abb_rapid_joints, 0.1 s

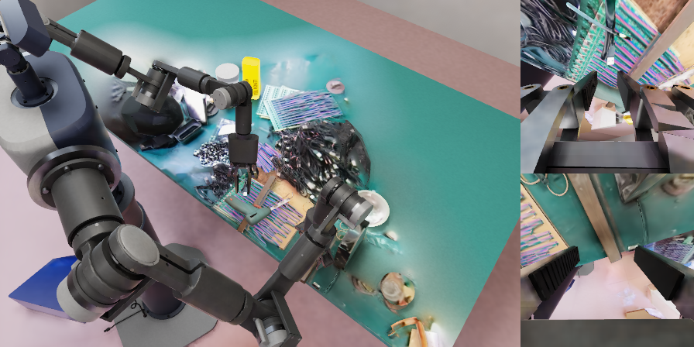R joints -58 63 88 -103 34 135 10, 444 -420 78, -6 0 -100, 1 -100 0, 75. L joints -135 -112 155 -67 -51 91 -129, 394 -111 59, -22 -29 -93, 81 -58 -1, 30. Camera 98 -744 1125, 29 50 -82, 86 -51 -1
T_ROB_R: MoveAbsJ [-58.3,63.0,87.7,-103.0,33.6,135.3,10.3], vmax, fine, tool0;
T_ROB_R: g_MoveTo 74.8;
T_ROB_L: MoveAbsJ [-135.5,-111.9,155.4,-67.0,-51.2,90.9,-128.7], vmax, fine, tool0;
T_ROB_L: g_MoveTo 30.3;

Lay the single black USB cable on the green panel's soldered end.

T_ROB_L: MoveAbsJ [-138.8,-110.7,152.9,-71.1,-53.6,95.1,-130.5], vmax, fine, tool0;
T_ROB_L: g_MoveTo 70.9;
